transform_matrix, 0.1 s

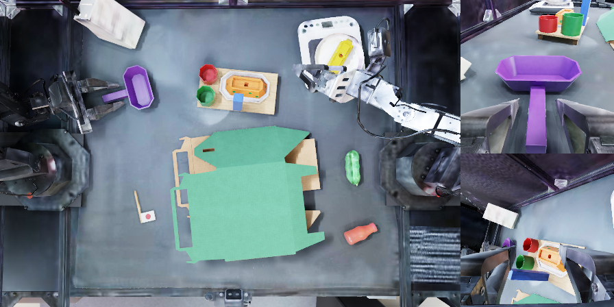R 207 -146 181, 53 70 -48, 18 -64 -74, 49. L 190 297 19, 28 -90 -33, -95 -30 0, 39. Camera 2 4 852, 4 1 -100, 0 -100 -1
right matrix: 0.828 0.177 0.532 0.207 -0.312 -0.643 0.699 -0.146 0.466 -0.745 -0.478 0.181; gripper: 0.049
left matrix: 0.097 -0.954 0.284 0.190 -0.314 -0.300 -0.901 0.297 0.945 -0.001 -0.328 0.019; gripper: 0.039

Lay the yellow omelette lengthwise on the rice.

right matrix: 0.903 0.006 0.431 0.230 -0.324 -0.650 0.687 -0.177 0.284 -0.760 -0.585 0.166; gripper: 0.050
left matrix: 0.096 -0.954 0.284 0.190 -0.314 -0.300 -0.901 0.297 0.945 -0.003 -0.328 0.019; gripper: 0.040
